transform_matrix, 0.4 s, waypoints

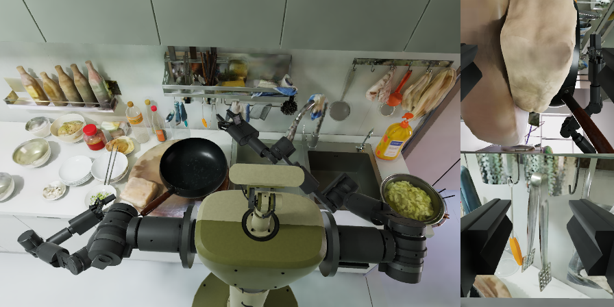R 625 139 518, 80 58 -13, 59 -81 -1, 41. L 295 594 287, 70 -72 0, 0 -1 100, 76. Camera -300 51 1392, 63 4 -78, 6 -100 -1
right matrix: 0.110 0.588 0.801 0.625 0.070 -0.809 0.584 0.139 0.991 -0.008 -0.130 0.518; gripper: 0.041
left matrix: 0.716 0.001 0.698 0.295 0.698 -0.005 -0.716 0.594 0.003 1.000 -0.004 0.287; gripper: 0.076

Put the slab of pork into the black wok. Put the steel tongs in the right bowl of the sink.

right matrix: 0.109 0.587 0.803 0.688 0.081 -0.810 0.581 0.184 0.991 0.001 -0.136 0.506; gripper: 0.043
left matrix: 0.716 0.005 0.698 0.327 0.698 -0.003 -0.716 0.564 -0.002 1.000 -0.006 0.289; gripper: 0.078
